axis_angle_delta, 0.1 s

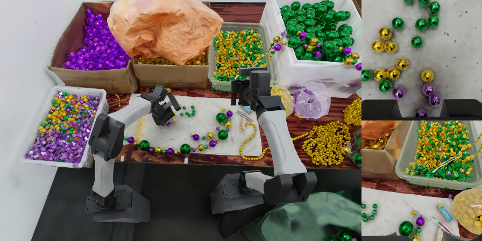R 331 -310 233, 75 -2 -66, -3 -100 1, 73. L 362 51 16, 11 -34 -93, -94 -34 1, 15. Camera -124 -19 958, 46 -3 -89, -10 -100 -2

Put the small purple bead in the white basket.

right rotation: -0.07 1.00 0.02 0.1
left position: 0.5 1.8 5.9; rotation: 0.07 0.05 1.00 4.8; gripper: 0.0
